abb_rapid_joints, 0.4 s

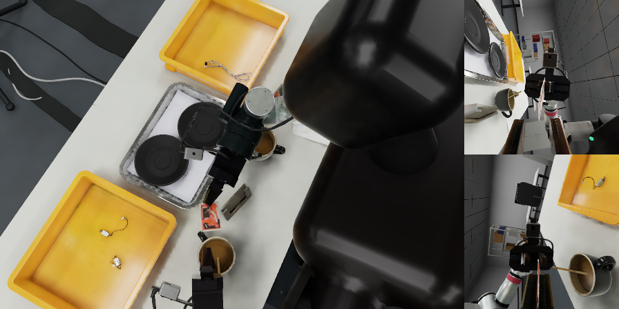R joints -23 -13 21 -99 -87 61 -95, 254 98 198, 1 99 -17, 24 -17 -96, 1. L joints 4 11 28 -90 116 93 115, 206 204 178, 48 -87 6, -13 0 99, 25. Camera 143 203 959, 14 -28 -95, -89 -45 0
T_ROB_R: MoveAbsJ [-22.9,-12.7,20.5,-99.1,-86.7,61.0,-94.6], vmax, fine, tool0;
T_ROB_R: g_MoveTo 1.4;
T_ROB_L: MoveAbsJ [4.5,11.4,28.4,-89.8,115.6,93.1,115.5], vmax, fine, tool0;
T_ROB_L: g_MoveTo 24.8;

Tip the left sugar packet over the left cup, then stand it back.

T_ROB_R: MoveAbsJ [-21.7,-13.2,23.0,-98.1,-92.0,55.6,-94.4], vmax, fine, tool0;
T_ROB_R: g_MoveTo 0.0;
T_ROB_L: MoveAbsJ [4.9,13.9,22.0,-85.4,123.7,92.2,119.8], vmax, fine, tool0;
T_ROB_L: g_MoveTo 23.8;
